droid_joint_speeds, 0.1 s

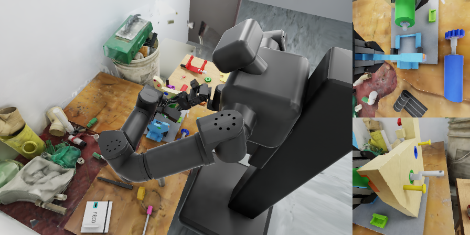R joints 21 -26 35 -131 -103 -27 -41, 341 -80 117, 72 31 -61, -64 -5 -77, 44. L joints -77 37 -99 -114 -37 -3 -77, 386 57 145, 26 1 -97, -7 100 0, 12. Camera -1 540 1028, 25 -52 -82, -90 -44 0

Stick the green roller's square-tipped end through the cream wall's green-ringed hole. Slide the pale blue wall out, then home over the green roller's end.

[0.00, 0.00, 0.00, 0.00, 0.00, 0.00, 0.00, 1.00, -0.01, 0.04, 0.00, -0.01, -0.01, -0.02, 0.02, 1.00]
